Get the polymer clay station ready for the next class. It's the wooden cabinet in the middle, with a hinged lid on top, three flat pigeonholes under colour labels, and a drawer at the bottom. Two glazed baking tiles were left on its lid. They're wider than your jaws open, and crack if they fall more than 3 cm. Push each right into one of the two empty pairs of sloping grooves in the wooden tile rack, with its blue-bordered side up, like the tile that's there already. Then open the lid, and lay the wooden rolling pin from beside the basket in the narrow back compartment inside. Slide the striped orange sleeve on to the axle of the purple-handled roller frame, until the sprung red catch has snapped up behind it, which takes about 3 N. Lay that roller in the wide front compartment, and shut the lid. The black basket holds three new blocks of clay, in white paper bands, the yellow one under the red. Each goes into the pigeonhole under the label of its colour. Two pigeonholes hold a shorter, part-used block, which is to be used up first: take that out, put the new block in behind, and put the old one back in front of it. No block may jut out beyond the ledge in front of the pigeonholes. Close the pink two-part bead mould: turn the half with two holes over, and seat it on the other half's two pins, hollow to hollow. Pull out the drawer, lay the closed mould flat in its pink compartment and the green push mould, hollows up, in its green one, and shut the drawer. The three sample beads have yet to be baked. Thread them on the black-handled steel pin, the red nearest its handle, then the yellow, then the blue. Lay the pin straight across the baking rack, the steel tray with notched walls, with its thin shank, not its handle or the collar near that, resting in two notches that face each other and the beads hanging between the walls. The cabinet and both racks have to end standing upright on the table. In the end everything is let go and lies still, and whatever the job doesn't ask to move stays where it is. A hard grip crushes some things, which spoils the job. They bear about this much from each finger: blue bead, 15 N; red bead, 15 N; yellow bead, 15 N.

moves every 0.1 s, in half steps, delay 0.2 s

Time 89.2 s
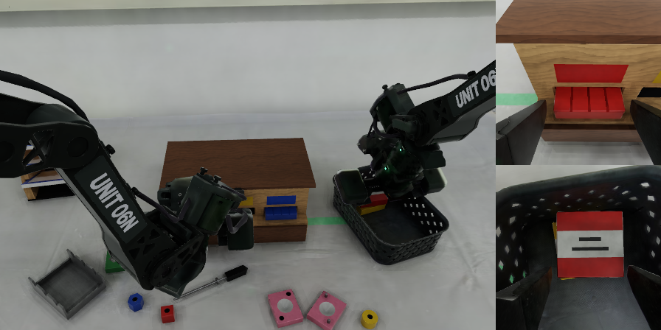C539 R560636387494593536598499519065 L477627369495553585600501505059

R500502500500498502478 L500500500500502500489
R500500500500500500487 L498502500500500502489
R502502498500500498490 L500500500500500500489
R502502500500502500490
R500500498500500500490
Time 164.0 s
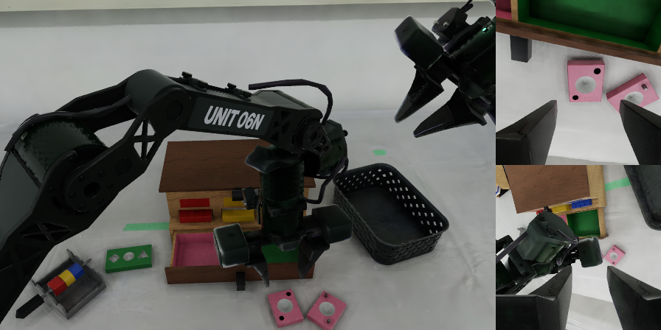C539 R549572354447584507584553490030 L513627336506598479597500525051

L500502500
hold
hold
hold
hold
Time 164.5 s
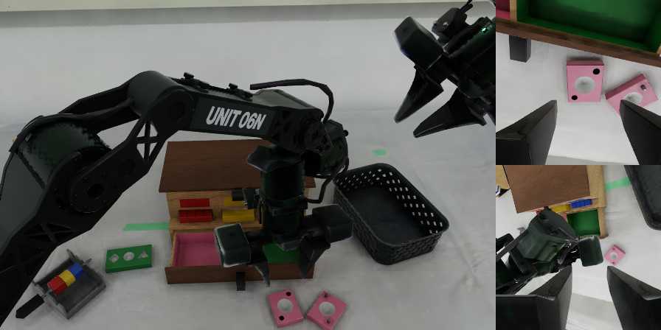C539 R549572354447584507584553490030 L513627336505598479597500526051

L503530494
L503560488
L503562486
L503546492
L505528494
L503520494
L500514496
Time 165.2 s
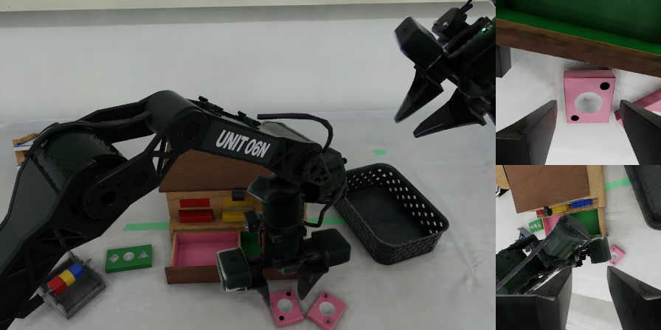C539 R549572354447584507584553490030 L513639334505598478597501525051

L500510498
L500504500500500500478
L500502500500500500478
L500500502500500500486
L500500500500500500490
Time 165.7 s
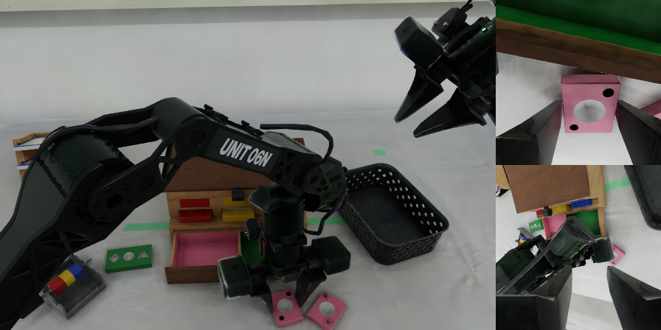C539 R549572354447585507584553490030 L514641333505598478597500525040

L500502498500500500490
L498502500500500500490
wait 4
L498468500504500496490
L494436501509502493490
R462504493479500516509 L493416507528506478490
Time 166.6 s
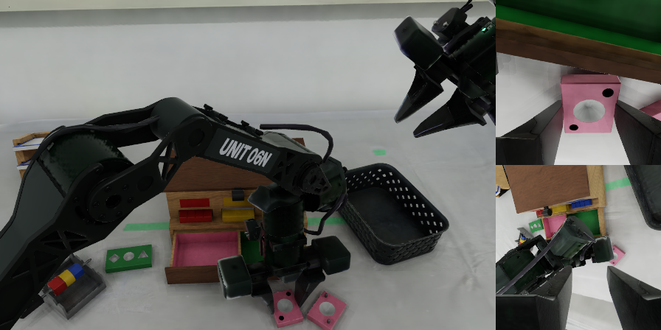C539 R549572354447585507584553490030 L513640333506598479597500525040

R425506485459498533509 L491414515545508466490
R405506482448496544515 L488418517552510458490
R405506482450496544510 L490416517552512458490
R407506482450496544514 L489416515550512460490
R409506482450496542509 L489414515550510458490
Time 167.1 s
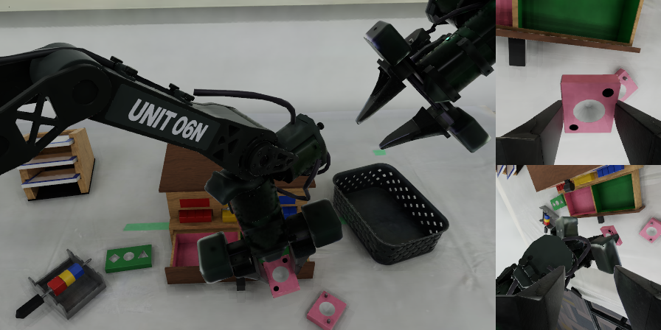C539 R535573351430570486571566475045 L511621336529596507594471515040

R423504485457496536511 L489414515550510458490
R435504488463498529507 L487414515552510460490
R456502494476498520506 L489412513552510460490
R472502496485500513500 L487412513552512458490
R488498499495500508500 L487414511550512460490
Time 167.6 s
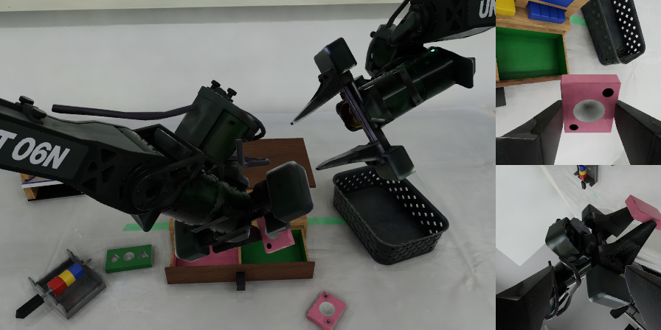C539 R516574348414536464551571451062 L509601340561569539578439486040

L487414511550510460490
L489428507541508467490
L489438507534508473490
L494456503524506482490
L496472502515504487490
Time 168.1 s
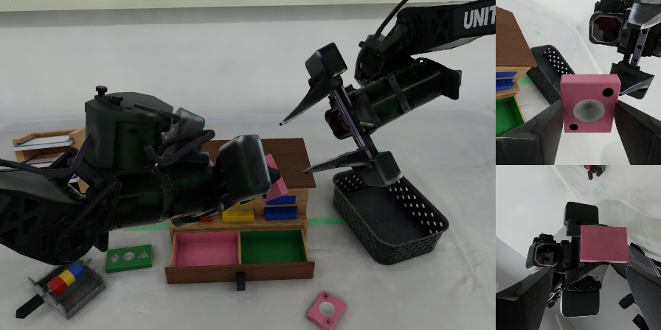C539 R513574347413531462548571448063 L506582343581527552554429454040

L500488502506502495490
hold
hold
L500496500
L500496500
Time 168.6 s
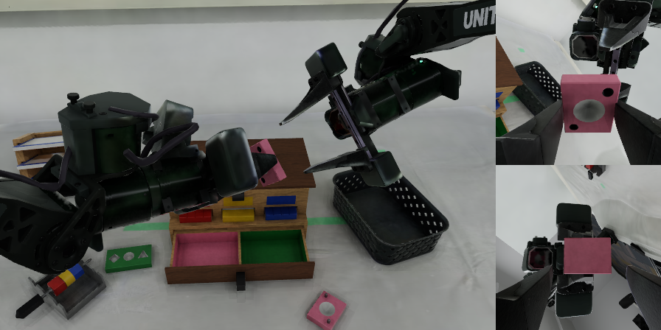C539 R513574347413531462547571448063 L505578344584517552547430447040

hold
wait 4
R483504492
R465512485
R463512483
R471508487
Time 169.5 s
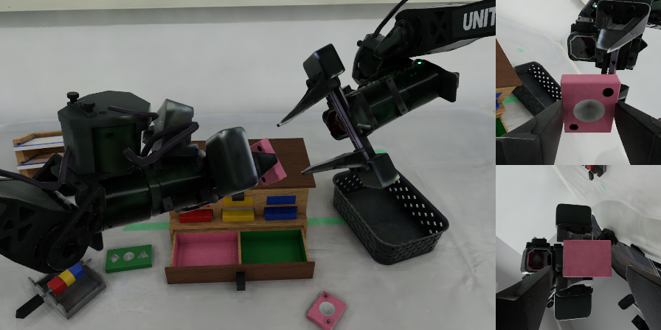C539 R511575346413531463547571448063 L505577344584516552547430446040

R481506492
R485506493
R490504495
R494504497
R498502498500500498478
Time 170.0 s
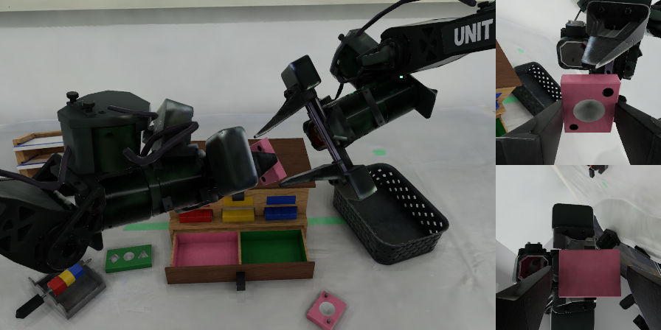C539 R505577344413531463547571448063 L505577344584516552547430446040

R500500500500500498478
R500500500500500500486
R500500500500500500490
R500500498500498500490
R500500500500500500490
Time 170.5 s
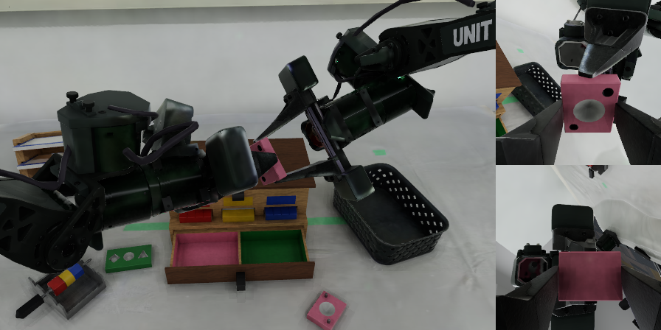C539 R504577344413531463548571448052 L505577344584516552547430446040

hold
hold
hold
hold
L502500500500500500514
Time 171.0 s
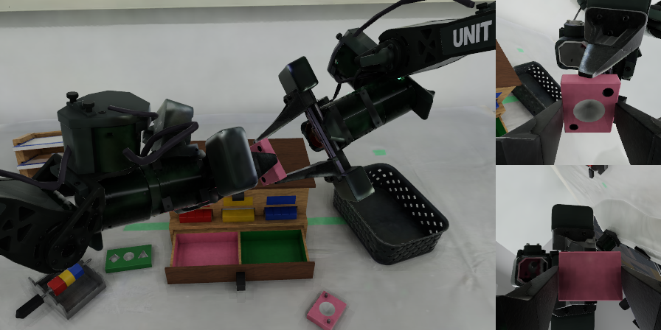C539 R504577343413531462548571448052 L505577344584516552547430446040

L500502500500500500512
L500500500500500500509
hold
hold
hold
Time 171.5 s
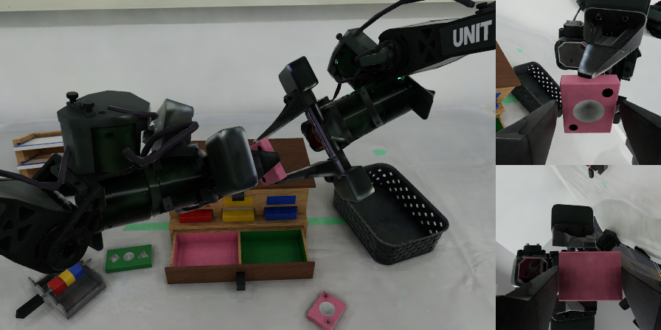C539 R504577343413531462548571448051 L505577344584516552547430446050

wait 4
L471500483
L443498467498498502500
L425536483486490521506
L423572509477480538506
R517528489523488492490 L420590525472474546509
R534556481546476484490 L419590527470474548506
R544570476556470479490 L417592529470474548509
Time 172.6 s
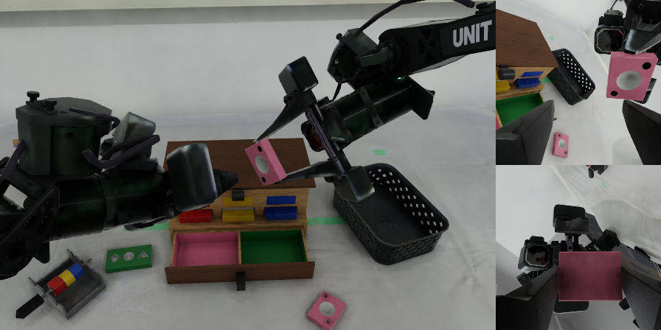C539 R505578343414533462549572452051 L488588342572540557566436462058

R544572478556472479490 L415594529468472547507
R542570478554474479490 L415596529468472549510
R542570478556474479490 L415594527468472549506
R544570478556472479490 L416592525470472548509
R546572478556472479490 L417590527470474548506
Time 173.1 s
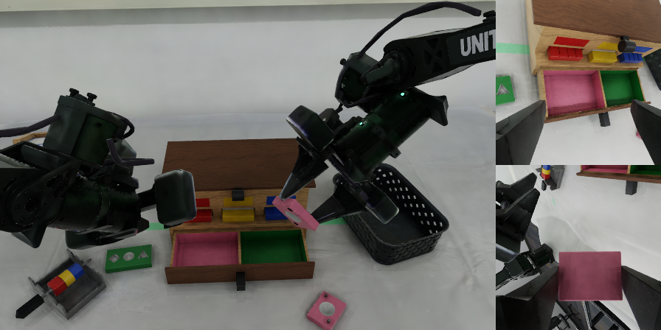C539 R515595337431564466568573498051 L469608348538575554591460491070

R544570480556472479490 L428576522474478542508
R542568480556472481490 L438566517477480534505
R542568480556472479490 L459544512486486523500
R542568480556472479490 L475528508491492513500
R542568480554474479490 L490512503495496506500
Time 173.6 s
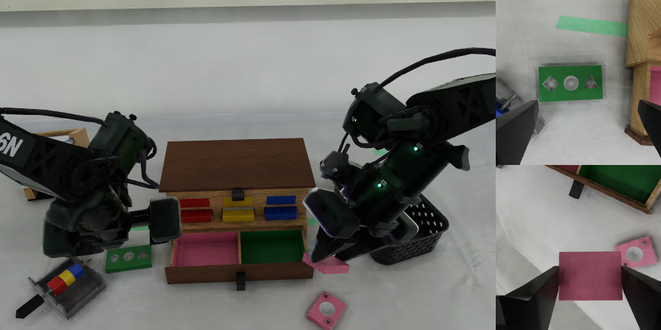C539 R527614331452588491573545551051 L450628353497593538599498515081

R542566480554474481490 L496504500
R538556483546476482490
R529546488539480485490
R519530494525488490490
R512518495516492495490
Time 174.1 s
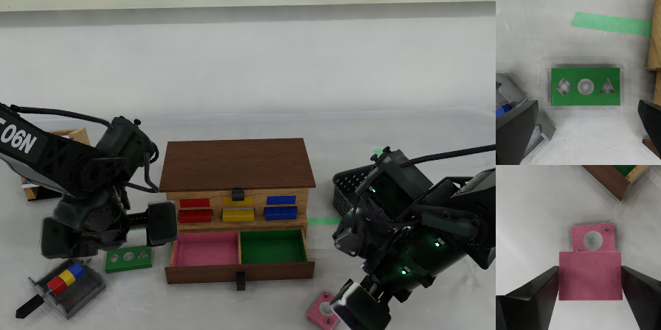C539 R536628327465592518564509577051 L449629354494593536599500516081

R504506500508496499490
hold
hold
hold
hold
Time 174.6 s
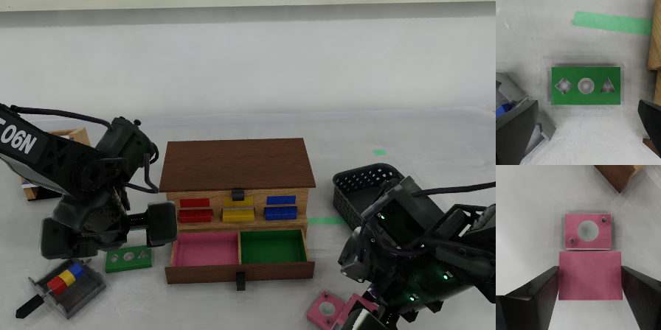C539 R538631326467591526559499580051 L449630354494593536599500516081

R496502504
R492502505
R489502507
R489502509
R491502507
R491502507
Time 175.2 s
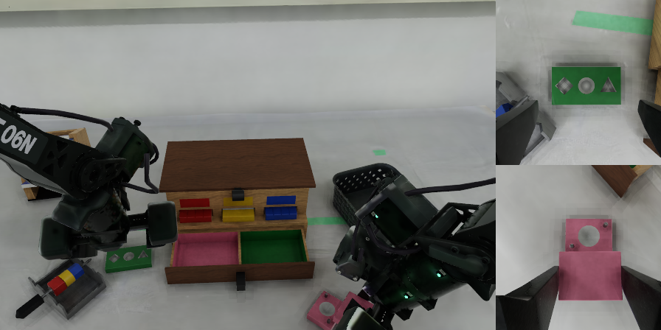C539 R537632327467591526559499581051 L449630353494593536599500516081

R494502503
R494502505
R491500507
R491502507
R491502507
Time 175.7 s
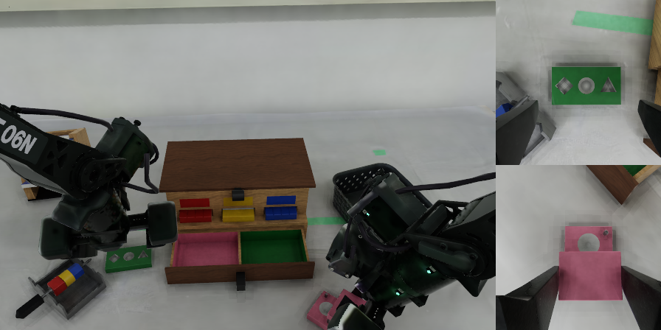C539 R535632329467591526559499581051 L449630353494593536599500516081

R491504507502502500490
R491504509
R493502507
R494500505
R491500507
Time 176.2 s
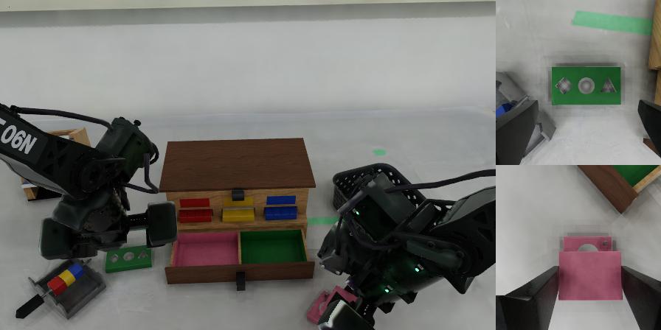C539 R533633331467591527560498580051 L449630353494593536599500517081

R489502507
R489502507
R491504507
R489502509
R494500505
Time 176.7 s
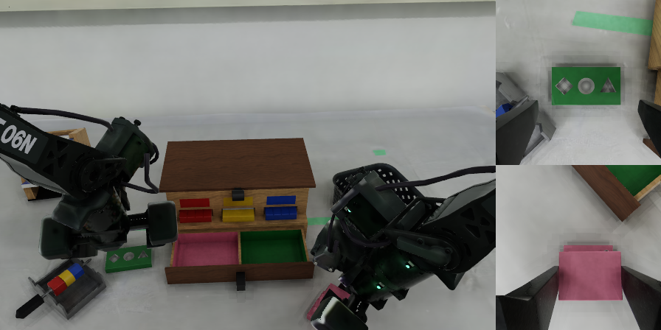C539 R531634332467591527560498580051 L449630354494593536599500517081

R496506502
R498510502
R498508502
R498508500
R500510500
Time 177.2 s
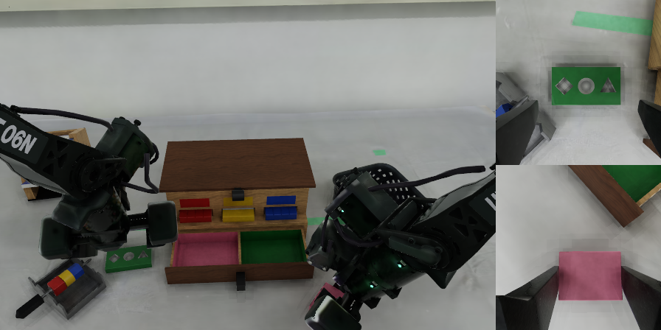C539 R530635333467591527560498580051 L449630354494593536599500517081

R502508500
R502510500
R500512500
R500510498
R500504500
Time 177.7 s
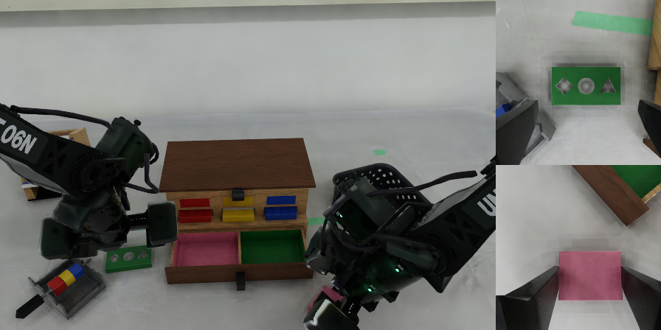C539 R529637333467591527560498580051 L449630354494593536599500517081

R500500500
R500500500
hold
hold
R500502500500500500514 L499528512
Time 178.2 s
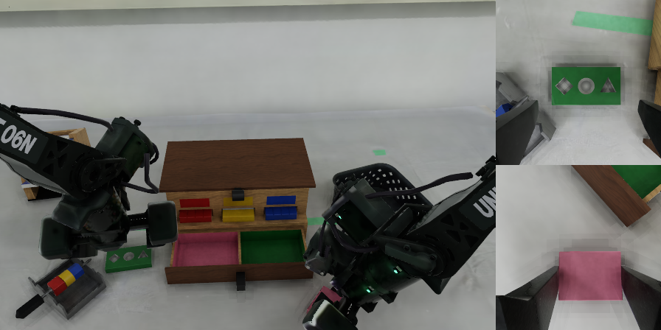C539 R529637333467590527560498580051 L449630354494593536599500517081

R500500500500500500511 L498554526
R502502498500500500508 L496552524
L501534516
L499518508
L499512506
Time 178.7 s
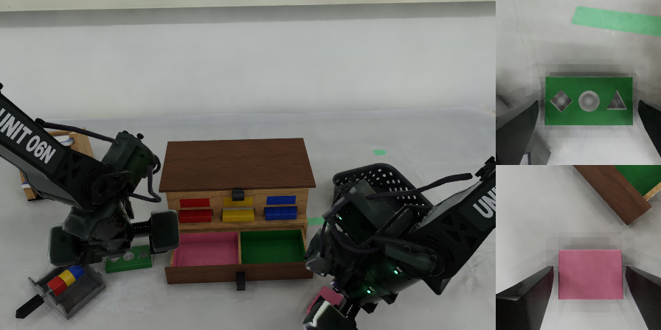C539 R529638333467590527560498580062 L448639357494593536599500517081

R498508502 L500506502500500500483
R500520502 L502502502500500500483
R500520500 L500500500500500500489
R502514498 L500500500500500500489
R502506498500500500478 L500500500500500500489
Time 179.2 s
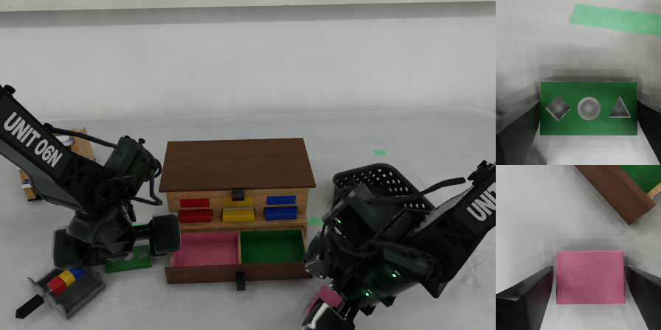C539 R529640334467590527560498580062 L448640358494593536599500517076

R502504498500500500478
R500502500500500500486
R500500498500500500489
R500500500500500500489
R500502500500500498489
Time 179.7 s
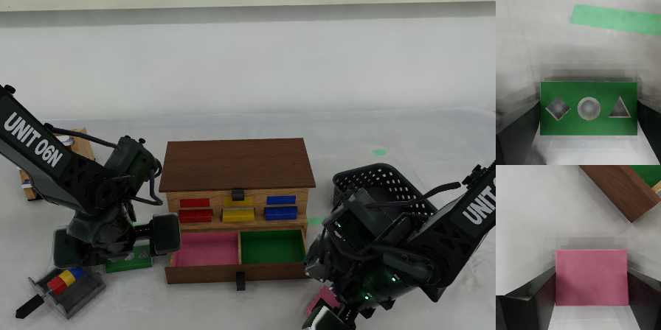C539 R529641334467590527560498580052 L448640358494593536599500517076

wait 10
R498460502498502500490 L498468498
R495422506498504500490 L496434498
R483396517496514500490 L482408498500502500490
R468388527496520500490 L468400495
R448392542496530498490 L438430497502506502490
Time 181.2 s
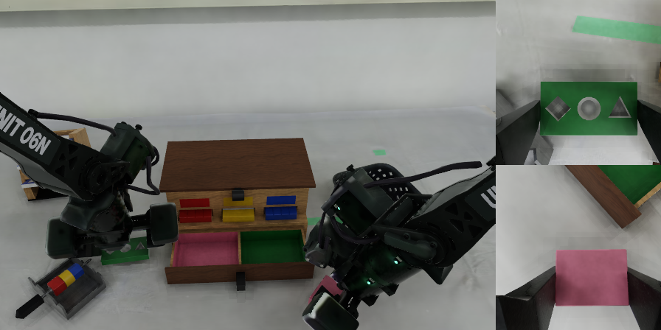C539 R529632334469591526562498579052 L448632358494593536599500517076

R438402549496536498490 L416466495500508502490
R419428555496544498490 L416502495500508502490
R407448558496546498490 L432516498500506502490
R397484555500552498490 L456514498
R393512551502554498490 L470502499
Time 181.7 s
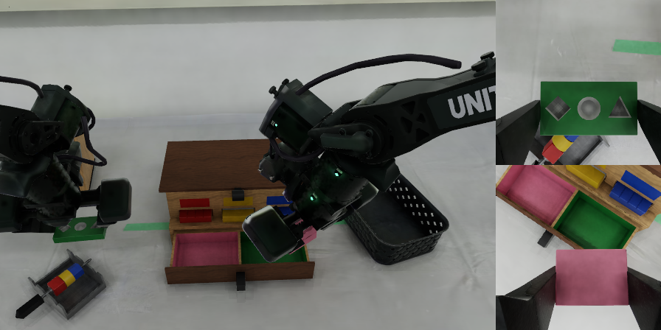C539 R513610345480593531582499557052 L432621357495593536599501512076

R398546539506552501490 L488500499
R405560532508548503490
R428568520508538503490
R445566511508530505490
R469550507506518503490
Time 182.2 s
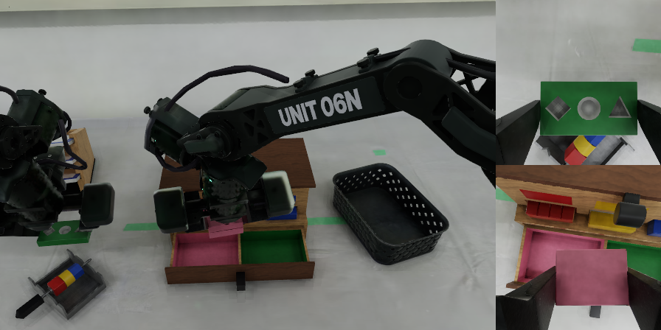C539 R489619356497592540599496517052 L427622357495593536599501511076

R480530502504510502490
R490508501
R496500502
R498496502
R498496502
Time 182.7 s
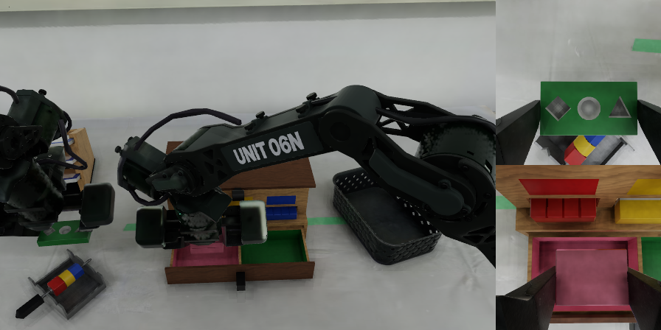C539 R483628357501590543600497505052 L427622357495593536599501511076

R498496500
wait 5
R498516502
R498534504498500500490
R498538502
R500534500
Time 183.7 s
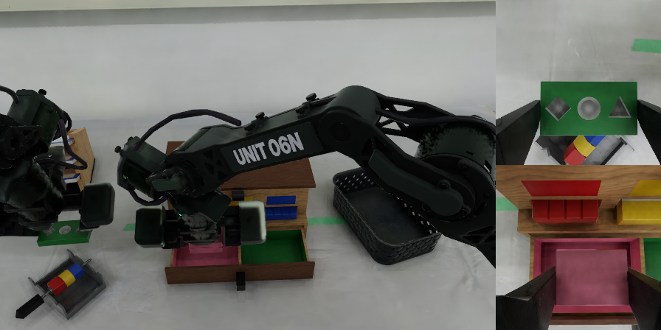C539 R483630357500590543600497505052 L427622357495593536599501511076

R500528498
R500522500
R500516500
R498510500
R500506500
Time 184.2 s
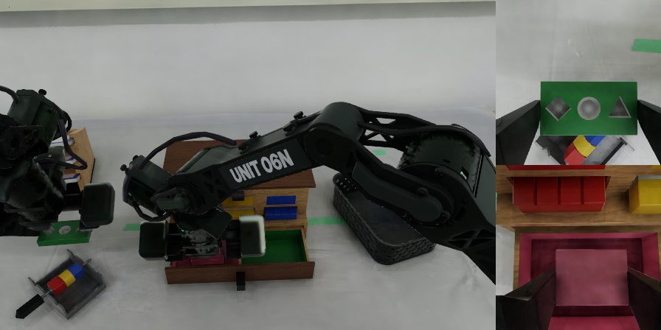C539 R483637357501590543600497504052 L427622357495593536599501511076

hold
hold
hold
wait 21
R498500498500500500514
R498500498500500500510
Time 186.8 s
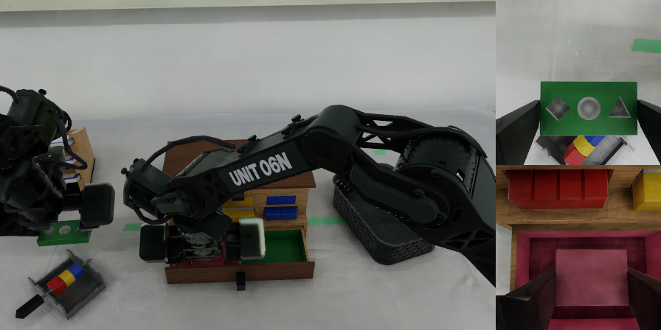C539 R483638357501591542600497504052 L427622357495593536599501511076

R500498502500500500507
hold
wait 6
R502464500
R504430498
R533406495
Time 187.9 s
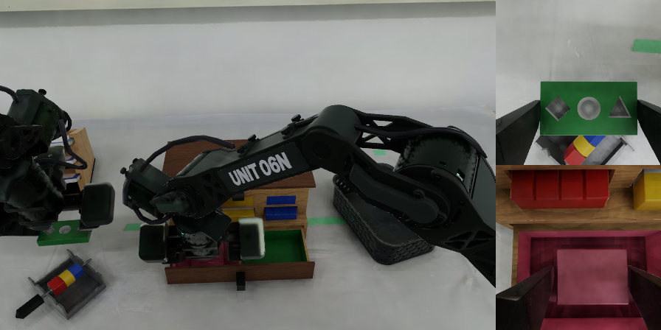C539 R483637357501591542600497504061 L427622357495593536599501511076

R565410488
R596428484502500500500 L550500500500502498490
R610442481504498500500 L600498501
R618462480 L626494501500504498490
R622472480504500500500 L622494501
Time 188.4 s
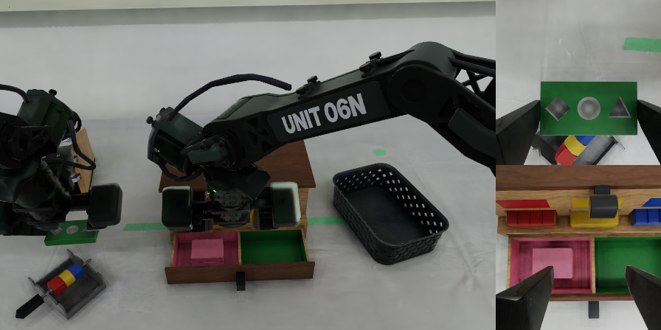C539 R497617355500590543600498504061 L433622357496593536600501509076

R626488479 L622492501
R626496479504500500500 L622492501500502498490
R626504479504500500500 L622492501
R626510477504498500500 L622494501500502498490
R624510479504498500500 L623498499
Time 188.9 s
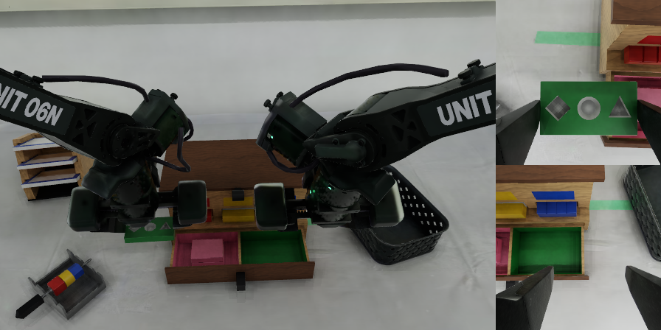C539 R528611350500589546600498504061 L464621357497593536600500507076

R624508479 L622500501500504498490
R608502481504500500500 L620508500
R592498484 L620512502
R561498487 L602518501500502500490
R539498491 L582522501
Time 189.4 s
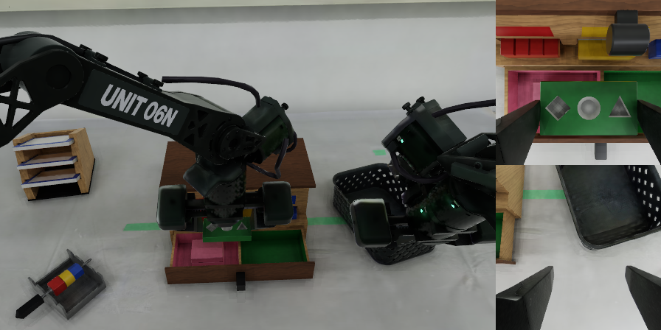C539 R558613345499587549600498505061 L494622357498593536600500504076

R514498495 L552520500
R504498498 L532514501
L514506501
L504502502
hold
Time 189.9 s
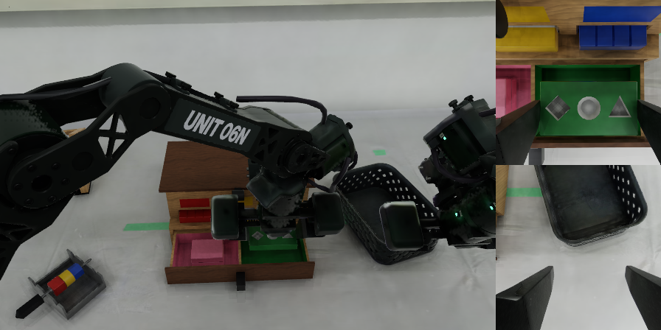C539 R564612344499587549600499505061 L509626357498593536600500504076

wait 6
L500516500
L498534500498500500490
L498540498
L500536500
L500528500
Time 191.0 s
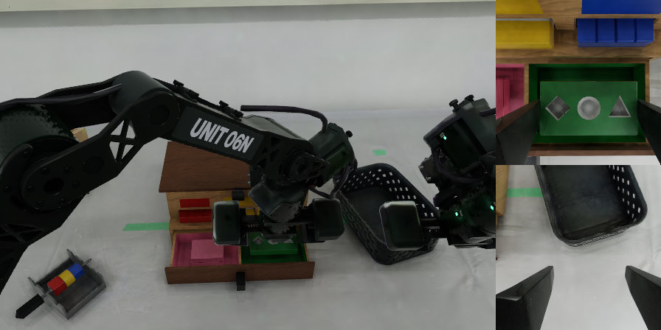C539 R564612344499587549600499505061 L509631357498593535600501504076

L500524498
L500514500
L500510498
L500504500
hold
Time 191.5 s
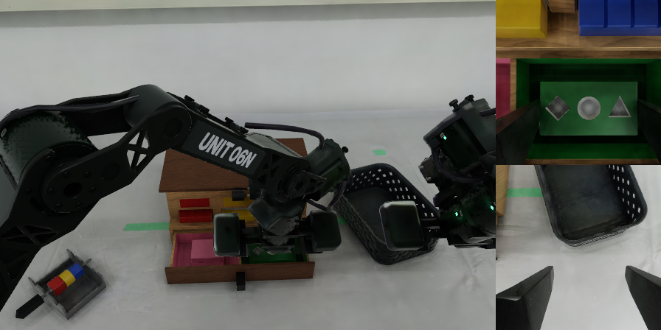C539 R564612344499587549600499505061 L509636357498593536600500504076

hold
hold
hold
L500500500500500500514
L500500500500500502505
hold
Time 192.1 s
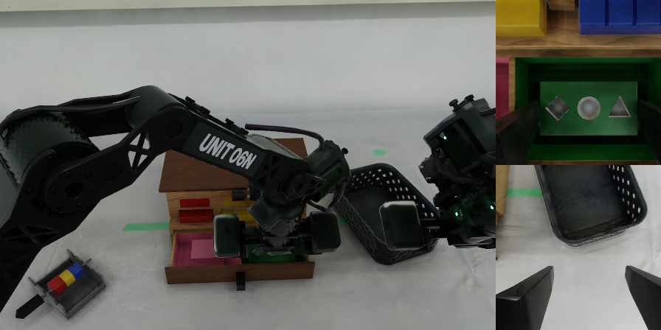C539 R564612344499587549600499505061 L509636357498593536600501504076

hold
hold
hold
L498466496
L494432497
L473426470510500499491
